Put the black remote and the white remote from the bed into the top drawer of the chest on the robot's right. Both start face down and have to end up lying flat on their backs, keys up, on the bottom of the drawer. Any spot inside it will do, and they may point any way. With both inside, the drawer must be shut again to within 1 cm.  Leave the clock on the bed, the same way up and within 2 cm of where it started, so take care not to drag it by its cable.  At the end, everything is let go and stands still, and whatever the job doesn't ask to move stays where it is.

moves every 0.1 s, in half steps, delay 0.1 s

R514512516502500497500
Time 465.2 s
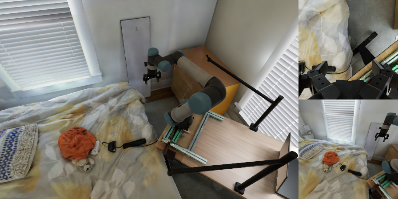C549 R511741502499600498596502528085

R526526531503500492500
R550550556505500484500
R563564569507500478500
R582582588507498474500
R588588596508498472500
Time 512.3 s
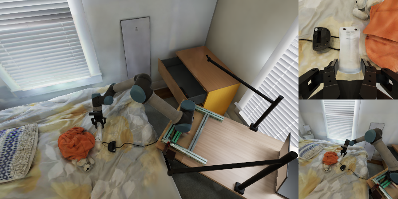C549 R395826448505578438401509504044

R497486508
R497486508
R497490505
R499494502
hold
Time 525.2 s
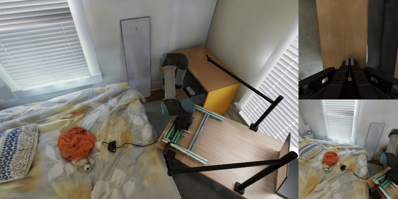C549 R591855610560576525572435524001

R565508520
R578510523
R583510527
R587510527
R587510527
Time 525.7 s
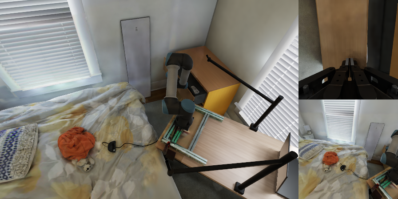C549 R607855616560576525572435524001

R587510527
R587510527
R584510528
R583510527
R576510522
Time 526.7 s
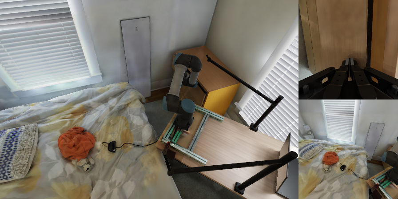C549 R639856628561576525572435524001

R526510504
R522510502
R513512499
R507512497
R500512496
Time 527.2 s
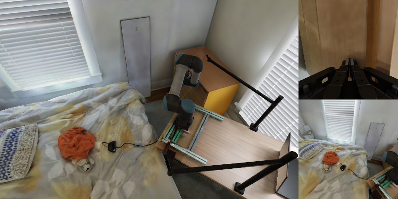C549 R644856630561576525572435524001

R502510497
R500510496
R500508496
R499506497
hold
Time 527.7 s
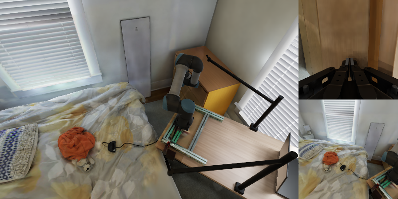C549 R645857630560576524572435524001

hold
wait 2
R481498493
R464496486
R446480480501500498521
R441464481501500498521
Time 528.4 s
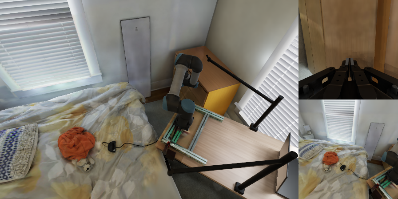C549 R641858628560576524572435525001

R437448479501500498540
R436446481501500498532
R436444481503500499540
R436444481503500499539
R444448483503500499540
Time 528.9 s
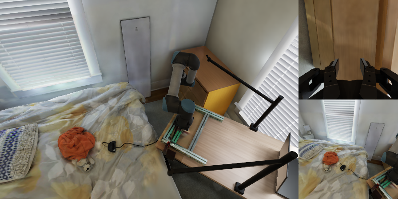C549 R627849622561576524572435525048

R450454485501500498531
R471470493501500498519
R487480499500498500507
R499490502
R499490502
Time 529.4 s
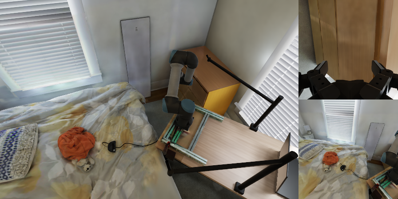C549 R619843620561576524572435525085

R501490503
R500490504
R501492503
R499494502
hold
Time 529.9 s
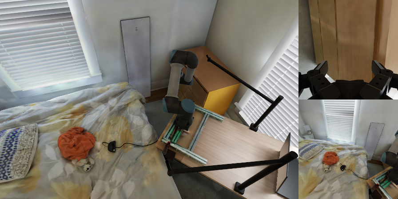C549 R619843620561576524572435525085

hold
hold
hold
hold
hold
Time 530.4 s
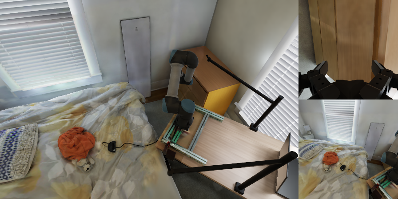C549 R619842620561576524572435525085

hold
hold
hold
hold
hold
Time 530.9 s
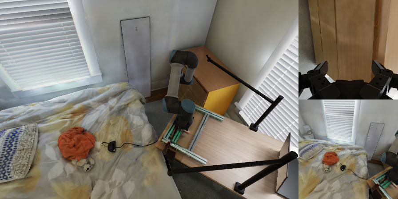C549 R619842620561576524572435525085

hold
hold
hold
hold
hold
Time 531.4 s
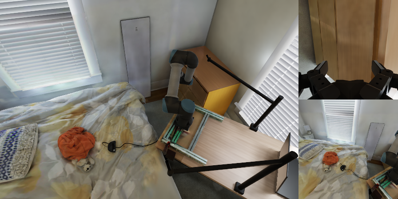C549 R619842620561576524571435525085

done
